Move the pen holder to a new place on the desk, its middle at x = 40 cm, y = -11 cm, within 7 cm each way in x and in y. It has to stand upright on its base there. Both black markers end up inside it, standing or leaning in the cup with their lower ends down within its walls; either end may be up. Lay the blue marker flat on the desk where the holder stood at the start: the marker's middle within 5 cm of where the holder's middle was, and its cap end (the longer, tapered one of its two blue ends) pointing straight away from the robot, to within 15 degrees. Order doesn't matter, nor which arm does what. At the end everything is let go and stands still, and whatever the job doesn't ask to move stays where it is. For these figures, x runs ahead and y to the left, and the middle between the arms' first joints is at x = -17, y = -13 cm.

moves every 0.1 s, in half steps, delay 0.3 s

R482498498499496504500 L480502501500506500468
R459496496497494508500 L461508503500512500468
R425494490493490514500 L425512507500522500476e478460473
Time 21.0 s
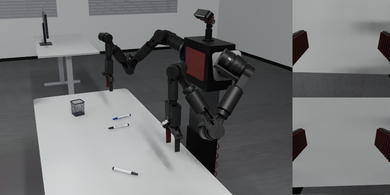C520 R433685790499600499469501595087e467654829 L527686584502600498467503594087e571656572

R397492486490486522500e485474541 L395516509502532501495e461448473
R382490485489484526500e486472546 L381518506500536500507
R378490486491482526500 L374520508500536500500
R376490485489484526500 L373520510500536500500
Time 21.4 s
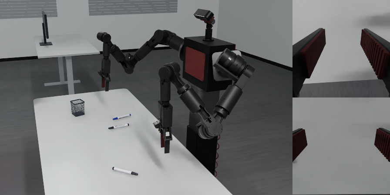C520 R419684787489599492461503592087e466652832 L512688585501600499485501599051e565651571

R376490485489484526500 L369518510502536501500
R388506485490486522500 L371518511502536501500
R398520482491488518500 L370518513500536500500
R433534486495496509500 L390530511500530500500
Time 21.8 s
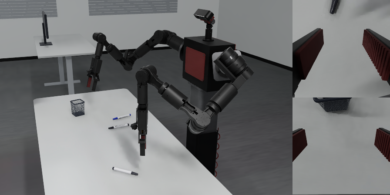C520 R394682783472594481447501585087e464649838 L486692587500600499515501599054e552641573

R465542490 L410540508502524501500
R485526495 L447546506500512500500
R494510500 L479550505
R497500503 L497532501
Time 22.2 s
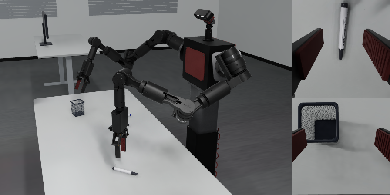C520 R379687779466591475442501582087e465650839 L462698589500600501540500592054e539633581

R497500503 L501514498
L501504498
hold
hold
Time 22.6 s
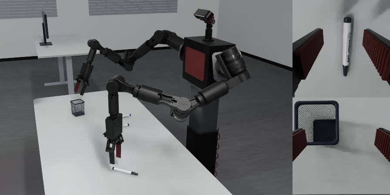C520 R379689779466591475442501582087e465650838 L459704590500600500540500592054e537633584

L503504499
hold
R494512487500498500460 L504518506500502500482
R490526475500498500460 L507536511500502500482
R484546475500500500460 L509556510500500500487
R478562477500500500478 L508570507
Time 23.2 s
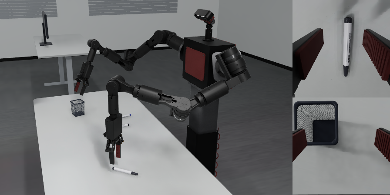C520 R378689778466591475442500582078e465651837 L459705590500600500540500591050e537634585

R484548486 L505554504
R491532490 L504536501
R496514494 L500516500
R499504497 L500506500
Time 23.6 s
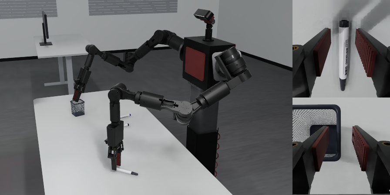C520 R374700774466591475442500582034e466652835 L461717592500600500540500591034e539638585

hold
hold
hold
R500500500500500500466 L500500500500500500472
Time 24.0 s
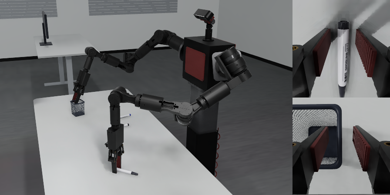C520 R373701773466591475442500582034e466652834 L460719592499600500541500591034e540639586

R500500500500500500466 L500500500500500500472
R500500500500500500478 L501498496500500500480
L501500496500500500495
L500500500500500500494
L500500500500500500494
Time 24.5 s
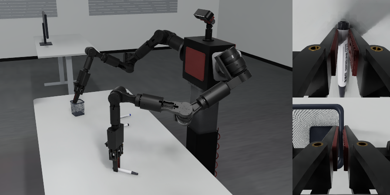C520 R373701773466591475442500582005e466652834 L460718592499600500541500591013e540639586

L502500501500500500494
R500480500 L501478503
R501460498 L499458504
R511446483 L488426521507500509490
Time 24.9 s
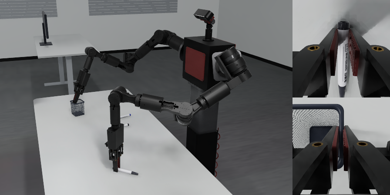C520 R373701773466591475442500582005e466652833 L460718592499600500541500591013e540639585

R521438465499498502496 L481404540513500517490
R540460429499492502496 L477402553515502524490
R557484401500490500496 L473408563518504528490
R571496385500490500496 L472410571521504529490
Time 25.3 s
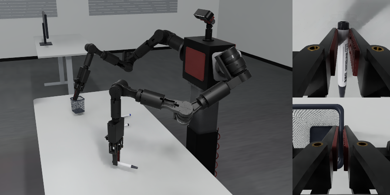C520 R376692770466591475442501582005e464650831 L459705597493600505541498591013e541638583

R573496380500490500496 L472412573521502531490
R574500382500490500496 L471422575521502531490
R574500382500490500496 L470428576523504532490
R576498378500488500496 L469430580522504533490
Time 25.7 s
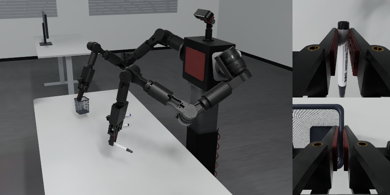C520 R387690751467591473438501578005e464651823 L454688609476596517543495590013e544640580

R573498380499490502496 L469434580522502533490
R576498378499490502496 L469444585524502534490
R576498378500488500496 L469454587526504535490
R574498382500490500496 L469468585524504534490
